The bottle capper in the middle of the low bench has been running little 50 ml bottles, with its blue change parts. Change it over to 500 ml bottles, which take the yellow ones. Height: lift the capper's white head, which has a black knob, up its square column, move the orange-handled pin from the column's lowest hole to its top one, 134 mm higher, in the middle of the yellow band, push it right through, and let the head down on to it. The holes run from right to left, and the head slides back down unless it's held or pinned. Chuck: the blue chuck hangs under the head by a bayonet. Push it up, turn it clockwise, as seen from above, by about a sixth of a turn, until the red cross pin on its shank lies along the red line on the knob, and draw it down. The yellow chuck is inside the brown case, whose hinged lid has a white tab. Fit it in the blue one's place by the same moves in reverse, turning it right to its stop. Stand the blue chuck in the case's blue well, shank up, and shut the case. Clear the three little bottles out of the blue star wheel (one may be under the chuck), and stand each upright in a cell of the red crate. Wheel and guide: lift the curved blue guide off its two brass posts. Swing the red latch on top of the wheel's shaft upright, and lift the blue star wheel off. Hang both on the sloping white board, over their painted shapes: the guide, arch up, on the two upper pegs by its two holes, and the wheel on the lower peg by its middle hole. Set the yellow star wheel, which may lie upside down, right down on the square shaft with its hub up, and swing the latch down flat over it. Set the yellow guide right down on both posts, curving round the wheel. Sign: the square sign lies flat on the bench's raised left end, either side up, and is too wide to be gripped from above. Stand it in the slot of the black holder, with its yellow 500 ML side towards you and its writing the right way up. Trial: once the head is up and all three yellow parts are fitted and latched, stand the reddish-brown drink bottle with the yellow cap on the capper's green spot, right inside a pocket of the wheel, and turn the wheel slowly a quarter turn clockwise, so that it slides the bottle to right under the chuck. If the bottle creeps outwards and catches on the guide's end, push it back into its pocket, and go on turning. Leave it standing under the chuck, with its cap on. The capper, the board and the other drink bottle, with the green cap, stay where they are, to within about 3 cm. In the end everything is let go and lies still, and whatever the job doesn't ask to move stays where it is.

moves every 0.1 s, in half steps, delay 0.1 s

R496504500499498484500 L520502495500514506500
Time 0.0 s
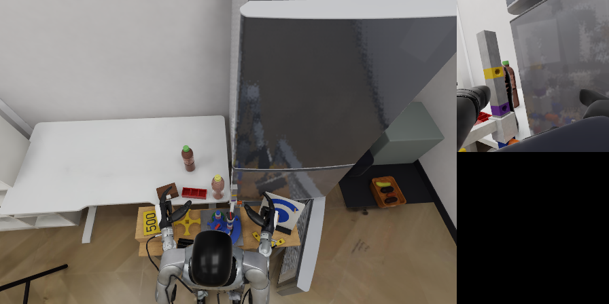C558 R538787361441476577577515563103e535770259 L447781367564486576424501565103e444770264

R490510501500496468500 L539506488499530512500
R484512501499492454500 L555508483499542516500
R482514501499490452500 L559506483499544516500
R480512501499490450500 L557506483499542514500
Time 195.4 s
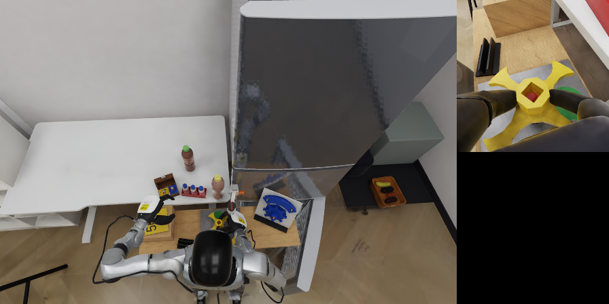C558 R497821342424564510519508598034e551770275 L441784353570568522491477597062e410721281

R500522498
R500522498
R500522498
R500522498
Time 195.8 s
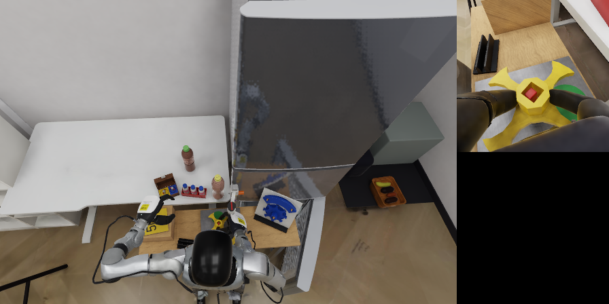C558 R496823342423563510519507598034e551770275 L441784353570568522491477597062e410721281

R502522498
R502522498
R502522498
R502522498
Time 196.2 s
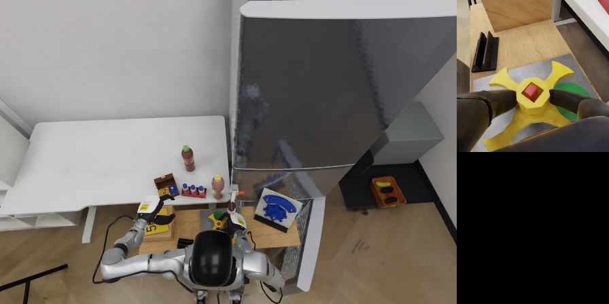C558 R496826342423563510519508598034e550770275 L441784353570568522491477597062e410721281

R502522500
R502522500
R502522500
R502522500
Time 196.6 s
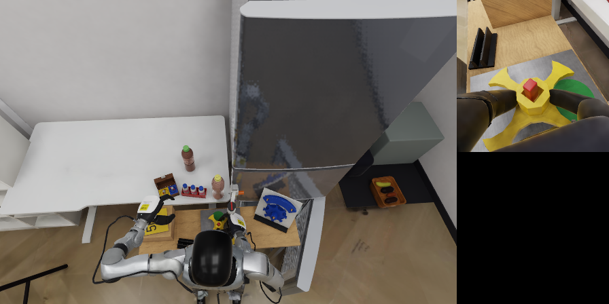C558 R496829342423563510519508598034e550771276 L441784353570568522491477597062e410721281

R502522500
R502522498
R502520500
R502514500
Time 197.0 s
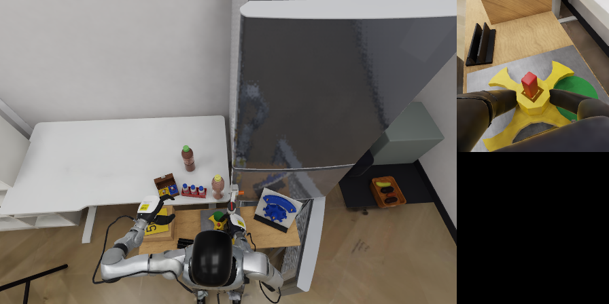C558 R496832342423563510519508598034e549771276 L441784353570568522491477597062e410721281

R502510500
R502506500
R502506500
R500500500500500500490
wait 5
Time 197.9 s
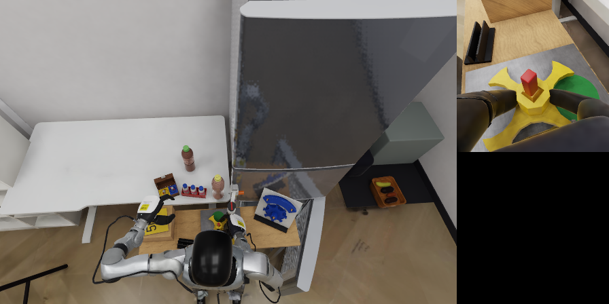C558 R496832342423563510519508598034e549771276 L441784353570568522491477597062e410721281

hold
hold
hold
R500500500500490500490
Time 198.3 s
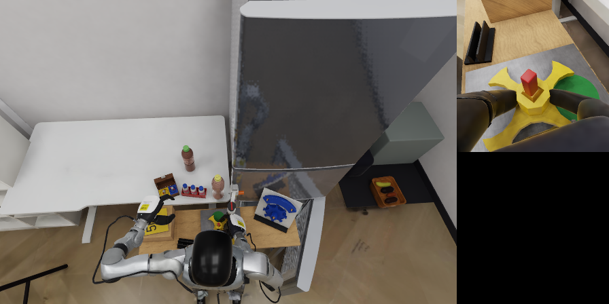C558 R496832342423563510519508598034e549771276 L441784353570568522491477597062e410721281

R500500500500480500490
R498500500500472500490
R498500500500472500490
R498500500500482502490
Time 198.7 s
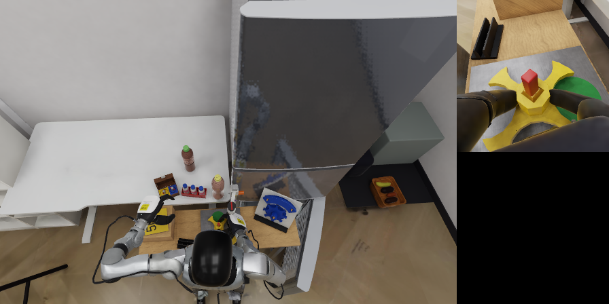C558 R496832342423564501507508599034e552770279 L441784353570568522491477597062e410721281

R498500500500492502490
hold
hold
hold
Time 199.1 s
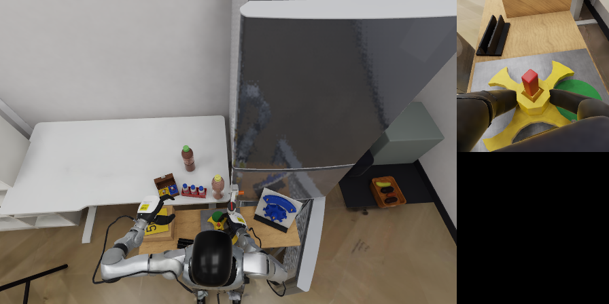C558 R496832342423564497502507600034e553769281 L441784353570568522491477597062e410721281

hold
R500500502498500500525 L495504510503508514500
R500500502498500500525 L489508521507516526500
R502500502500500500519 L481512527510520536500
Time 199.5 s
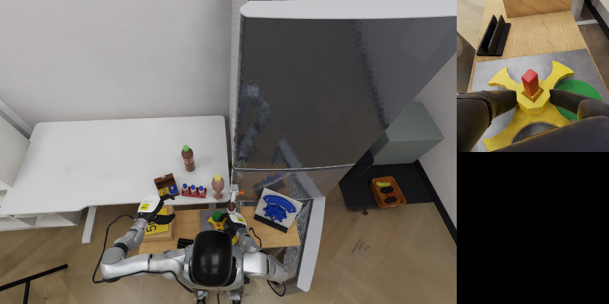C558 R496832342423563496501508600038e553769281 L441784355568570522495475597062e410721282

R504502500500502500506 L475522523506520538500
R504502500 L475528519504520540500
R506504500 L475528521506518540500
R504478498 L473528520506518540465
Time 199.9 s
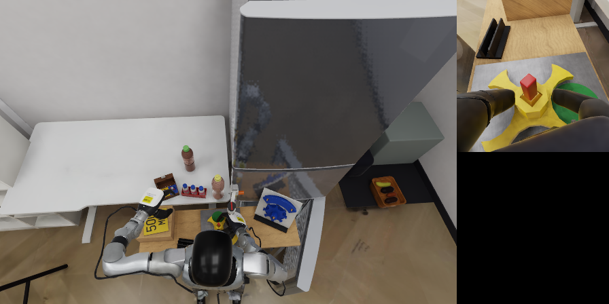C558 R495832342422562496501507600043e553769281 L439785360555581519514469594063e410724284

R504452498 L473524524506518540465
R506428494505510510500 L473520525506520540484
R510420491511518519500 L475520523508520540500
R513454489513524525492 L477520523508520540500
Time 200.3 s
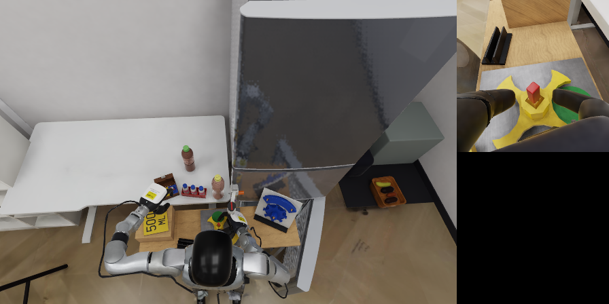C558 R497825341421561499505507600043e555767278 L436788365538591518532468589031e410728286

R516486497518526527492 L475518525508518540500
R508500500513516519500 L478516529510518540500
R504502500507506510500 L476514529510520540500
L476514529510520540500
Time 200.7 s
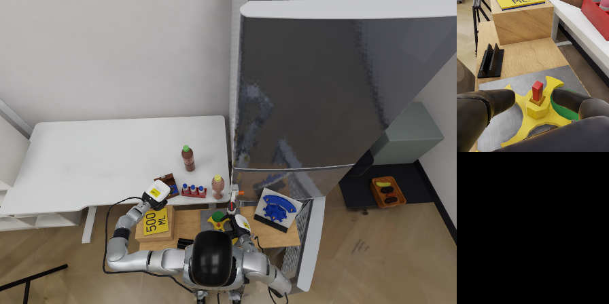C558 R499822340415550514517502598043e555766270 L433791369520596520550472582031e410731290

L476514529510520540500
L475514527510520540500
L478510531512520537500
L478508531512520537500
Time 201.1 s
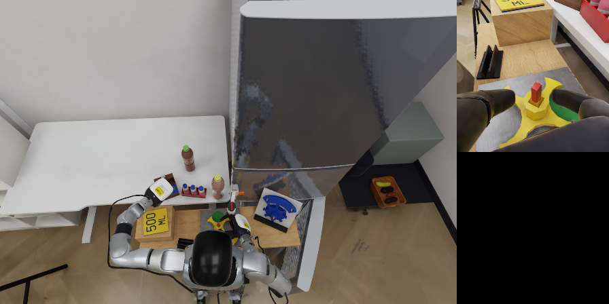C558 R498822340414549515517501598043e555766270 L430794374501597524566481573031e411734294

L480508533512520537500
L480516529510514530500
L481522525507508518500
L483522521507504510500
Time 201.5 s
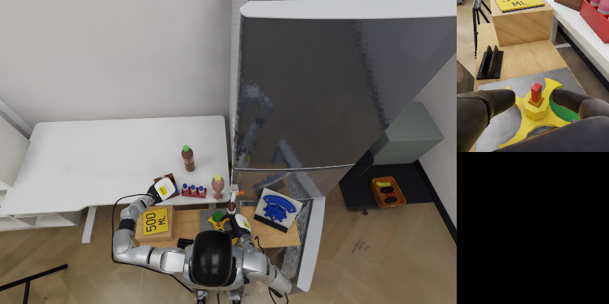C558 R498822340414549515517501599043e555766270 L427798378486595529576492564031e412737298

L485512523506502506500
L487506521506502506500
L491502521506500504500
L491502519506500504500
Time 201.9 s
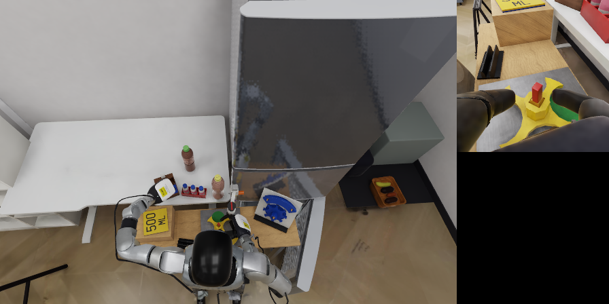C558 R498822340414549514517501599043e555766270 L425803379483594530578494562031e413740300

L493500520506500504500
L493498522506502504500
L495494520506502502500
L497492516506500502500
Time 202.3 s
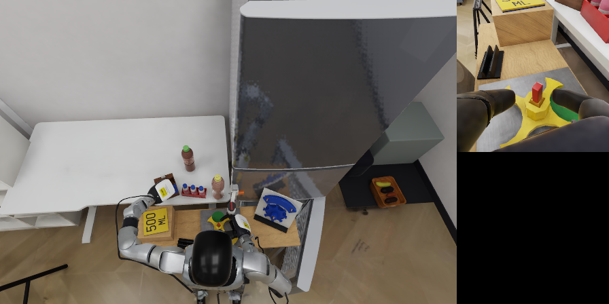C558 R498822340414549514517501599043e555766270 L424805380482594530579495562031e414741302

L499488512
L503484514506500500500
L501484514
L501484514
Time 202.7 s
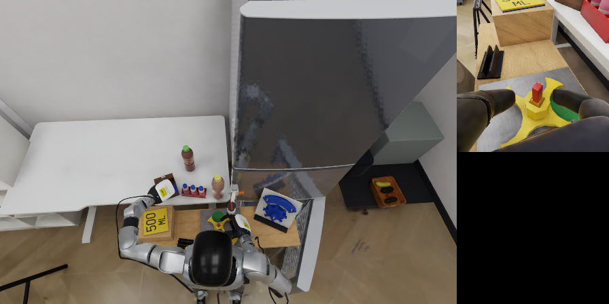C558 R498822340414549514517501599043e555766270 L424805380481593531579496561031e414741302

L501488512
L501490510
L500492508
L500494504
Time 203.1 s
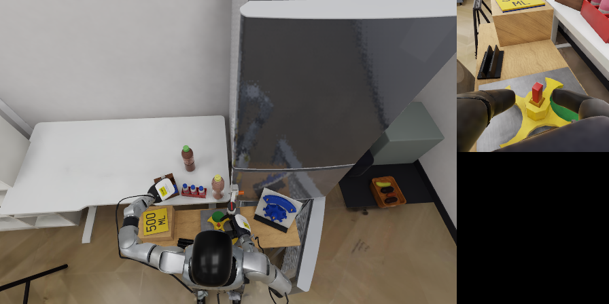C558 R498822340414549514517501599043e555766270 L424804382481593532579495561031e414741303

L500496502
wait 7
R496500494
R491500486
R485498483
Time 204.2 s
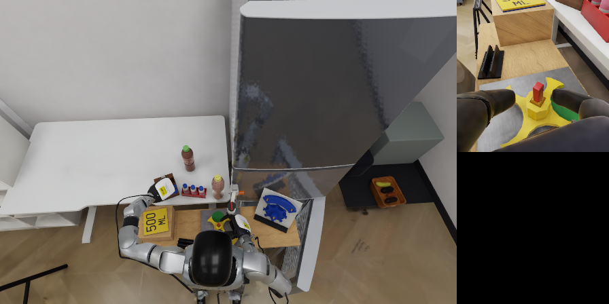C558 R498822339414549514517502598043e555766270 L424804382482593533579494561031e414741303

R481494485
R477492487
R477494487
R477498483
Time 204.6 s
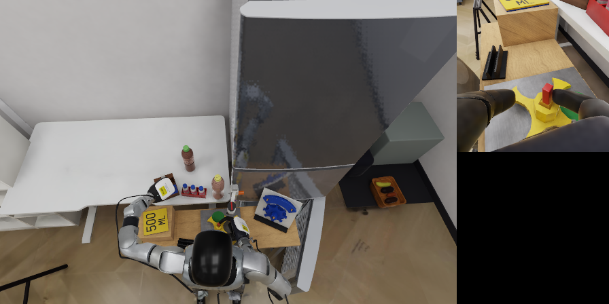C558 R497822337415550515518502598043e554766268 L424804382482593533579494561031e414741303

R475502481
R477500481
R479498481
R483498485
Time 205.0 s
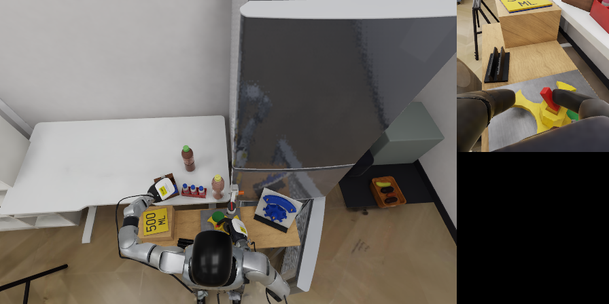C558 R494822335415550516518501598043e553766267 L424804382482593533579494561031e414741303

R487498489
R487504491
R485510491
R487516489
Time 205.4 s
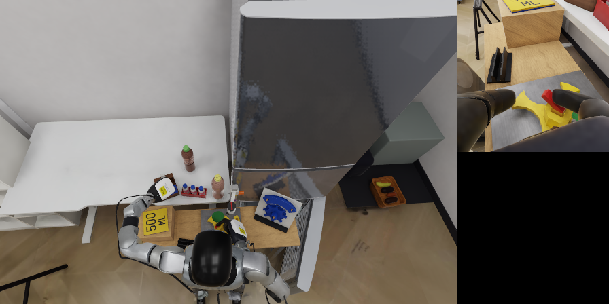C558 R493822334415550515518501598043e553766267 L424804382482593533579494561031e414741303

R489518489
R489518491
R491520490
R491518488
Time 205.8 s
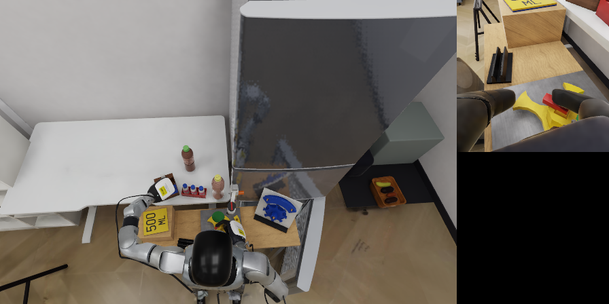C558 R492824333414548516518500598042e552767267 L424804382482593533579494561031e414741303

R493516488
R495516486494498496500
R495516486494498496500
R497516488494498496500
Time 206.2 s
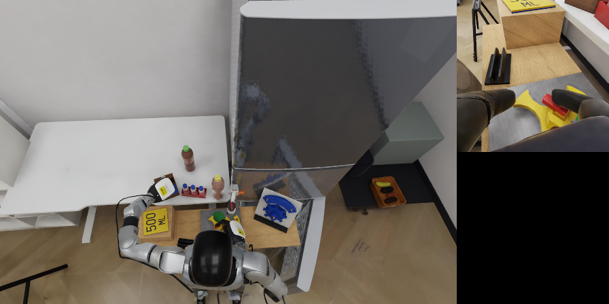C558 R492824334414548517519498598042e551767267 L424804382482593533579494561031e414741303

R497516486494498496500
R497516486494498496500
R497516486494498496500
R497516486494496496500
R497516486494496496500
R495516486494498496500
R495514486494498496500
R495516486494498496500
R497516486494496496500
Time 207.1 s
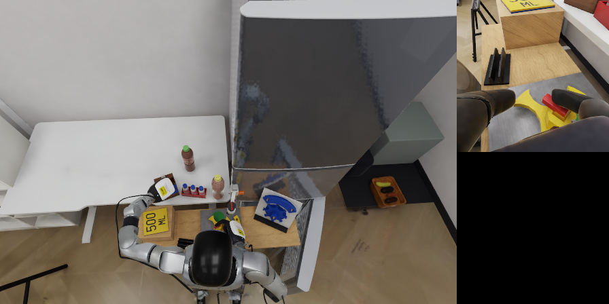C558 R492824334414548517519498598042e551768267 L424804382482593533579494561031e414741303

R497516486494496496500
R497516486494496496500
R495514486494498498500
R495514486494498498500
R495514486494496496500 L498510502
R497516486494496496500 L496518504
R497514486494498496500 L494522504
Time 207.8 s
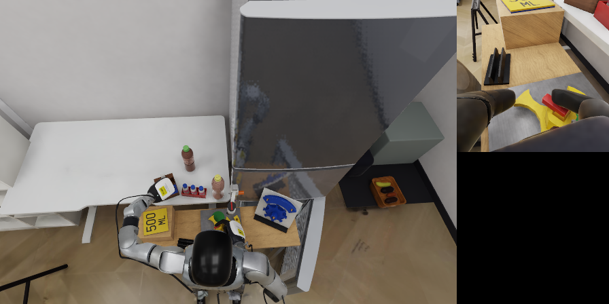C558 R491824334414548517519498598042e551768267 L423804382482593533578494562031e414741303

R499514488494498498500 L496520502
R499514488494498496500 L498520502
R497514488494498498500 L498520504
R497514488494498498500 L498520504
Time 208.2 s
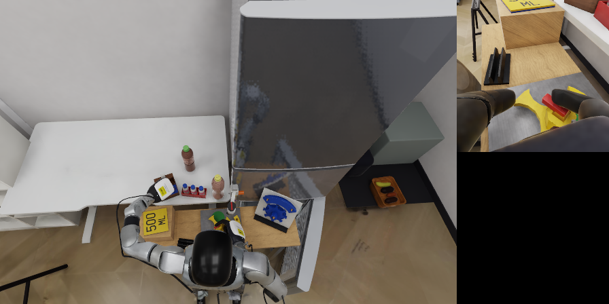C558 R491824334414548517519498598042e551768267 L422807383482593533578493562031e416743304

R497514488494498498500 L498520502
R499514488494498496500 L500516500
R497514488494498498500 L502510500
R497514488494498498500 L504506500
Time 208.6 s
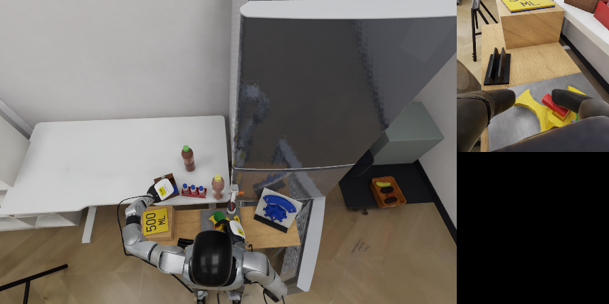C558 R491824334414548517519498598042e551768267 L421809384482593533578494562031e417744306

R497514488494498498500 L506504500
R499514488494498496500 L506506498498502500468
R499514488494498496500 L508504500500502500468
R497514488494498498500 L504506496498502502491
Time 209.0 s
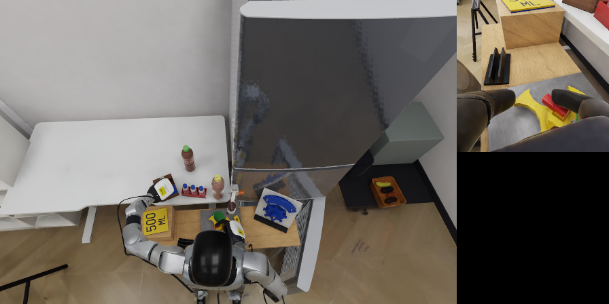C558 R491824334414548517519498598042e551768267 L422809384482593533578493562015e417744306

R497514488494498498500 L502502498500502502491
R497514488494498498500 L502502498500502500491
R497514488494498498500
R497514488494498498500
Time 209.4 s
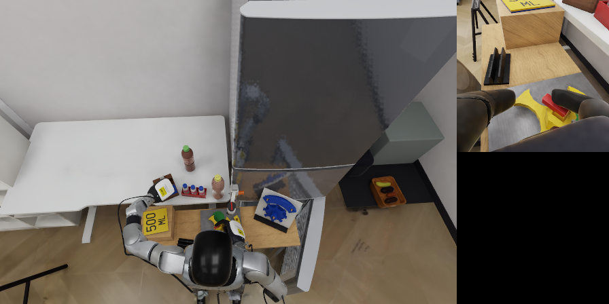C558 R491824334414548517519498598042e551768267 L422810384481593533579494562015e417745306

R499514488494498496500
R499514488494498496500
R497514488494498498500
R497514488494498498500
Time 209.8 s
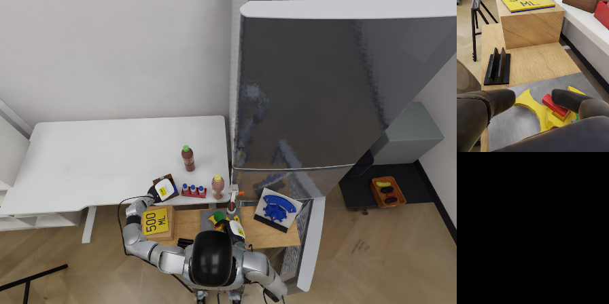C558 R491824334414548517519498598042e551768267 L422810384481593533579494561015e417745306

R497514488494498498500
R499514488494498498500
R500490494494500500519 L500490500
R498464500494502504519 L500480500
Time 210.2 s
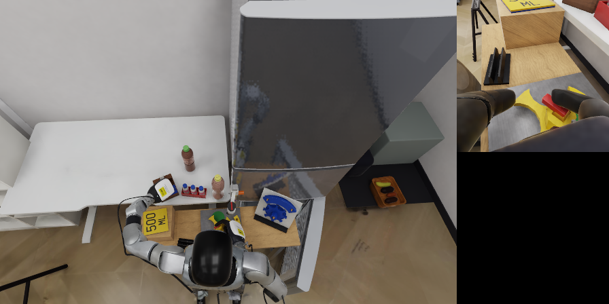C558 R491824334414548517519499598042e551768267 L422809384482593533579494561015e417744306

R497454524497506520510 L500472500
R499450556504514534505 L500468502
R500452572506518544500 L500462502
R500456572505518546500 L500456502
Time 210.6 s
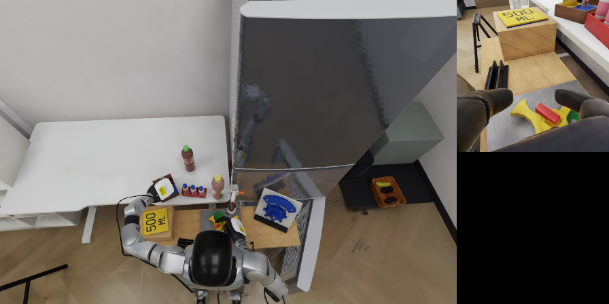C558 R491819338410539519522504597049e551768268 L422806383481593532579495560015e415742304

R502460568504516542500 L515452481498490494491
R503462562506516538500 L528452460496482492491
R503468552506514532500 L542450456497480488491
R482474545505510524500 L565452474503482488491
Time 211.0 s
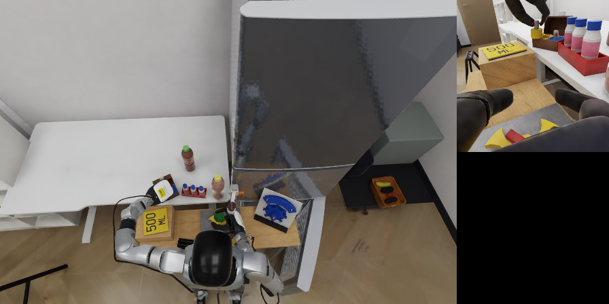C558 R490814348406518528530508595049e548771272 L423802375480595526575498566015e412738298

R460480540503508518500 L575462484505484490491
R444484537503506514500 L581470484504484492491
R455490524502504508500 L556474493504488494491
R477496511 L556480493504488496491
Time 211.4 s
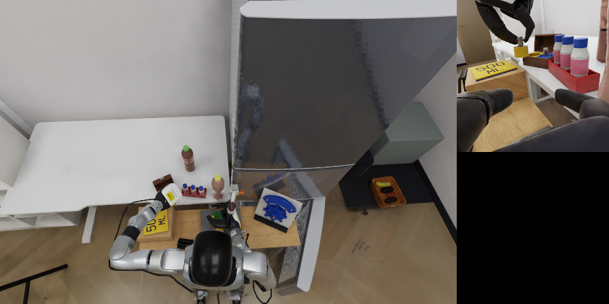C558 R483811355406507533534510594049e542774276 L436799369484596523570495571015e410735291

R490494503 L557492489502488496491
R494492504 L573496482502486496491
R494490504 L553496487502490498491
R494490504 L553502485500492500491
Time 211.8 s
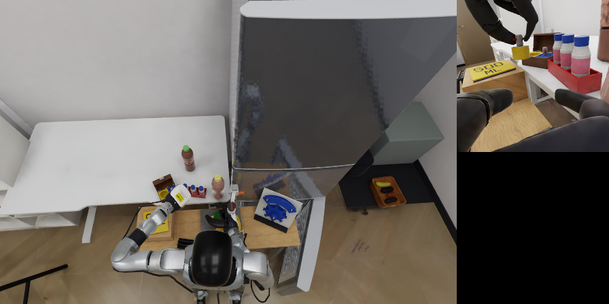C558 R482812356406508534534511593049e541774277 L447798367487597521564492576015e411740290

R492488504 L557506485500492500491
R494490504 L573508484500492500491
R496492502 L553506487502494502491
R496494502 L543504490502496502491
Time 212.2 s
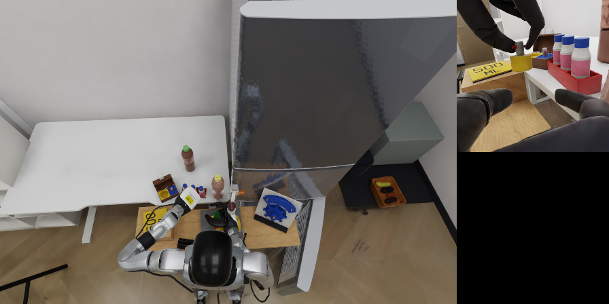C558 R482812356406508533534510593049e541774277 L458800364488597519561492579015e414748291

R498494500 L538504490
R498496500 L542502492502496502491
L534502494
L528500496
